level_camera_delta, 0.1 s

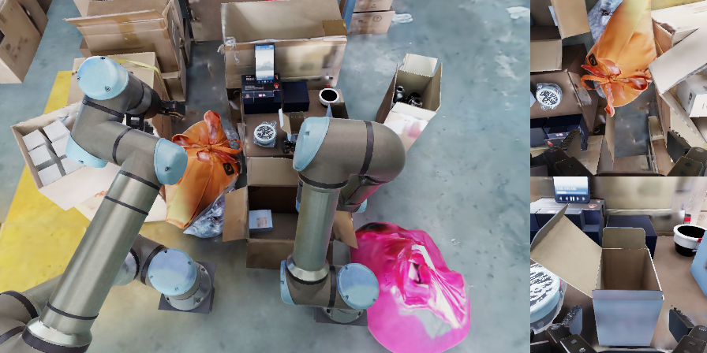R 144 1003 730, -6 54 84, 100 0 7, 88. L -269 671 573, 4 87 49, -100 1 7, 88. Camera 1403, 1 87 49, 100 -1 0

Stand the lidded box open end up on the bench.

R503467466500500500500
